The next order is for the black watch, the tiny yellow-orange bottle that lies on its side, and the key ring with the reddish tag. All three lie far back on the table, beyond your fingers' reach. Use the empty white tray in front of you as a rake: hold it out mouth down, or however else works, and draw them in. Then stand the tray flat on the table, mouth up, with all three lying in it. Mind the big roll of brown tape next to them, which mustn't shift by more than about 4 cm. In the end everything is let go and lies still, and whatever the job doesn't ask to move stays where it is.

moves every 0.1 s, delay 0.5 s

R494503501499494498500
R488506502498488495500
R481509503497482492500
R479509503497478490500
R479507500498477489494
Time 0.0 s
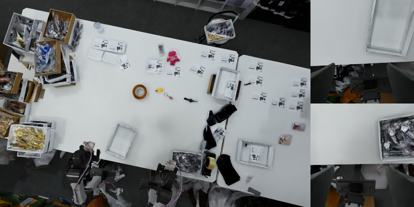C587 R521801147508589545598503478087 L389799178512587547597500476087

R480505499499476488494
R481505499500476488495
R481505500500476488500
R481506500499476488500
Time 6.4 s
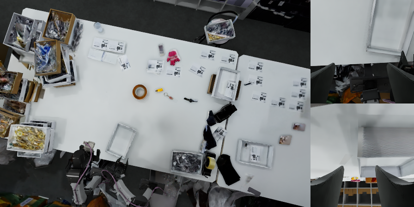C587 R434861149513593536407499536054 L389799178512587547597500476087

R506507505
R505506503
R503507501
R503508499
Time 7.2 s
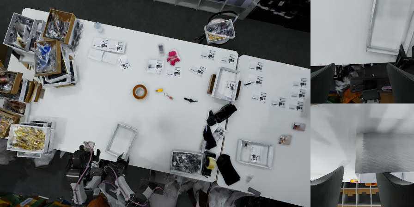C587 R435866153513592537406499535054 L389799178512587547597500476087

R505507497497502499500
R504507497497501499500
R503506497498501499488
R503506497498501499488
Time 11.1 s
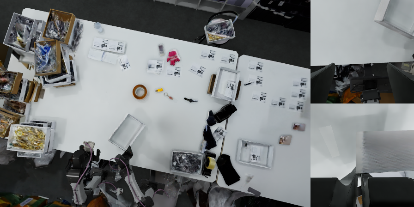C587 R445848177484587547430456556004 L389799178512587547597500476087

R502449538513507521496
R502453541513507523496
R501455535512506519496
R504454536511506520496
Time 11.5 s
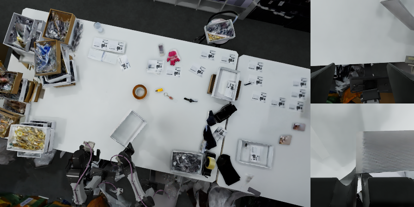C587 R446844186474580553441443557004 L389799178512587547597500476087

R504451541513506523496
R502452536513505519496
R506452535512506520496
R506449539513506522496
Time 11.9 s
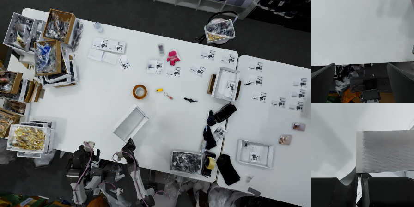C587 R449840196466572560457431558004 L389799178512587547597500476087

R504450533512505518496
R508450534512506519496
R508446538513506522496
R506448533512505519496
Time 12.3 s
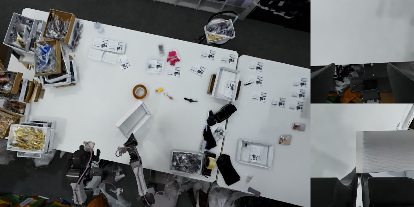C587 R452837204458563565472423557004 L389799178512587547597500476087

R510448533512506520496
R510445537514506522496
R508447531513504518496
R512448530511505519496
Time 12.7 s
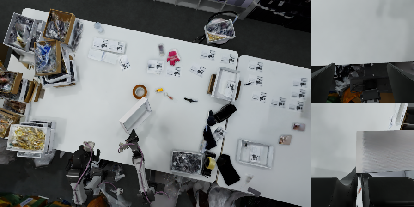C587 R454834214452552571490416554004 L389799178512587547597500476087

R512444534513505521496
R509445529513505517496
R513446529512505519496
R515444533514505522496
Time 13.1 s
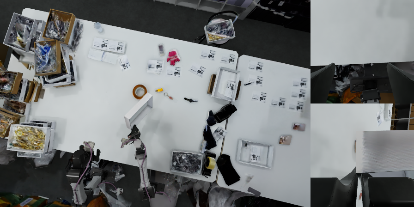C587 R458831224449539576509414550004 L389799178512587547597500476087

R520441539515506525496
R524444538513507526496
R524447536513506527496
R523448533514506527496
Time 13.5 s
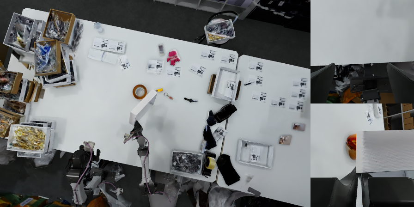C587 R462828232448528580525415546004 L389799178512588547597500476087

R524451531513505527496
R526454529512505528496
R528457527512505528496
R530459525512505529496
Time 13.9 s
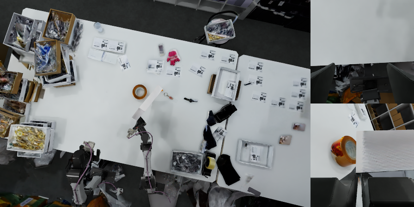C587 R468822245449507586548419535004 L389799178512588547597500476087

R531462523511506529496
R533465521511507529496
R534467519511507529496
R535469517511508530496
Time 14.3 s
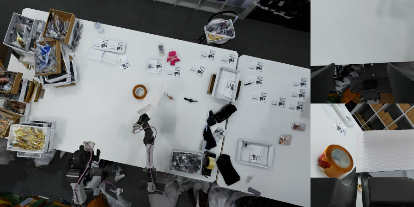C587 R475821255454489588568432527004 L389799178512588547597500476087

R536471514510508530496
R534470511510507528496
R529466508510506522496
R525462505511506519496
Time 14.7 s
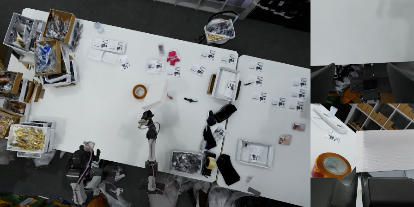C587 R482824263462475589584451522004 L389799178512588547597500476087

R522464503511506517496
R520466503510506515496
R520468502510505514496
R518467501509505511496
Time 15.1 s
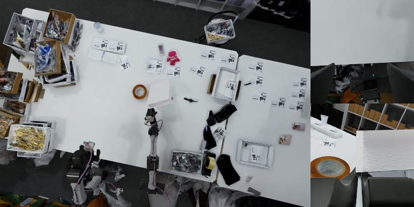C587 R490830268474467591595473517004 L389799178512588547597500476087

R517469500509504510496
R516470500509504509496
R516472500509504509496
R516473500508505509496
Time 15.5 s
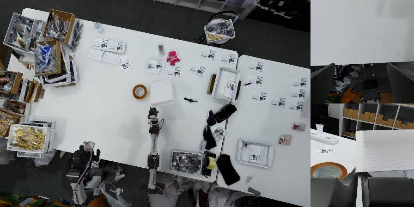C587 R494830269482462591598485514004 L389799178512588547597500476087

R514472500508504507496
R512471499507504506496
R510471498507504504496
R510471498507504503496
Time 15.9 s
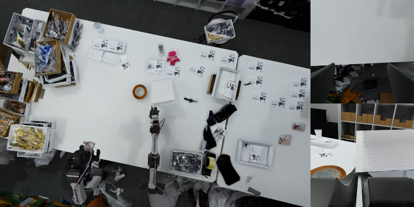C587 R496831270485460590599492512004 L389799178512588547597500476087

R509471498507503503496
R509471498507503503496
R508471498507503502496
R506474498506503501496
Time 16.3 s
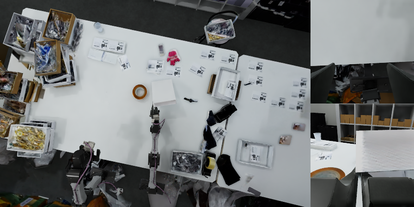C587 R497831270488459590599496511004 L389799178512588547597500476087

R504480498505502500496
R501486498503501500496
R500488498
R499491499
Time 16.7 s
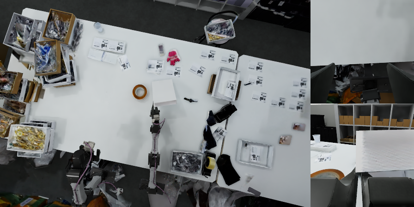C587 R499829271490457590600498510004 L389799178512588547597500476087

R499492499
R499492499
R499492499
R499492499
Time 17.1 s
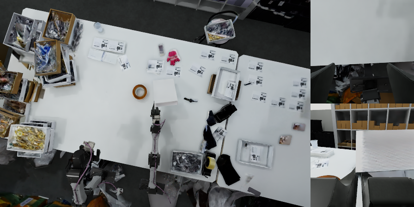C587 R500827270492454589600498508004 L389799178512588547597500476087

R499492499
R499492499
R499492499
R499493499
R499493499
R499493499
R499493499
R499494499
R499496499
hold
R499502500
R499504501
R499504501
R499504500
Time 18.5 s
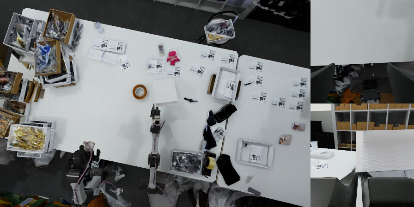C587 R500824270492453588600498508004 L389799178512588547597500476087

R502506501
R504508501
R505509501
R507511501
R509513501
R509514502
R507517502
R506520502
R504523503
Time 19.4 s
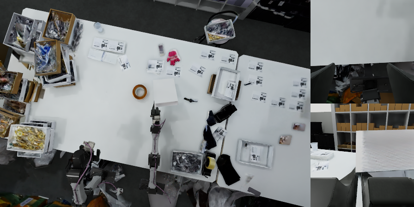C587 R500824270493453588600498507004 L389799178512588547597500476087

R503527503
R503531504
R502535504497499500496
R503540504496499501496
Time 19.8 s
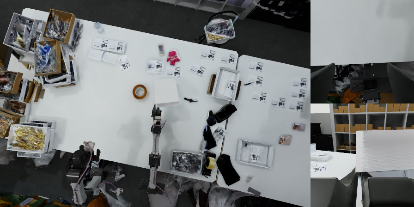C587 R502822270493452587600498506004 L389799178512588547597500476087

R503546505495499501496
R503548506494499501496
R503549506494499501496
R503547505495499501496
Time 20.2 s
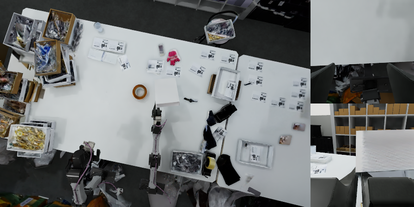C587 R503820269493449586600497507004 L389799178512588547597500476087

R503544504495499501496
R503544504495499501496
R503544504495499501496
R503545504495499501496
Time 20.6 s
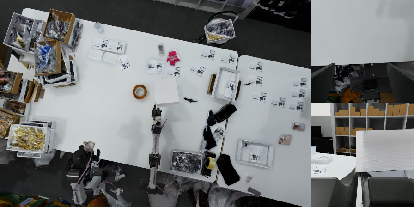C587 R503823270493450586600497507004 L389799178512588547597500476087

R503547504495499501496
R503547504495499501496
R503545503495499501496
R503545503495499501496
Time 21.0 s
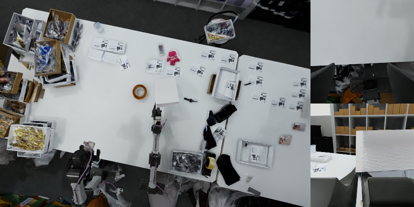C587 R503825270493449586600497507004 L389799178512588547597500476087

R502545503495499501496
R502545504495499501496
R502547503494499501496
R502547503494499501496
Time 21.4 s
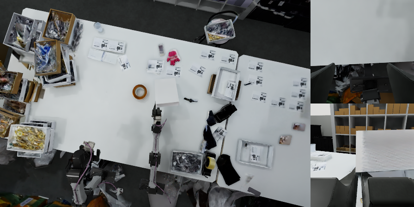C587 R503828270493449586600497507004 L389799178512588547597500476087

R502545503495499501496
R502545503494499501496
R502544503494499501496
R502540502495499501496
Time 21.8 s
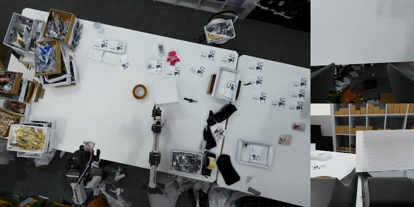C587 R503830270493449586600497507004 L389799178512588547597500476087

R502540502495499501496
R502540502495499501496
R502537502494499501496
R502526501496499501496
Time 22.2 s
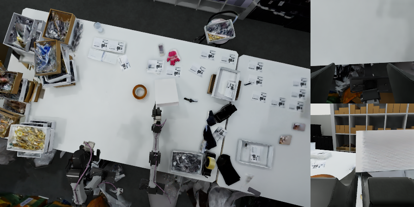C587 R503831270493449586600497507004 L389799178512588547597500476087

R501520502495499500496
R500520502496500500496
R500519502496500500496
R500518502496500500496
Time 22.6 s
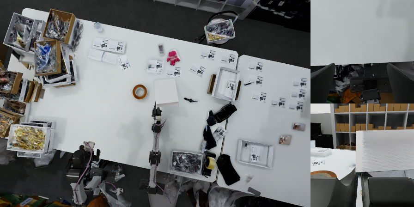C587 R503836270493449586600498507004 L389799178512588547597500476087

R500517502496500500496
R500516502496500500496
R500500500500500500496
R500500500
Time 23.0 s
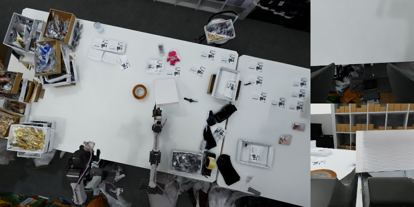C587 R503836270492449586600498508004 L389799178512588547597500476087

hold
hold
hold
hold
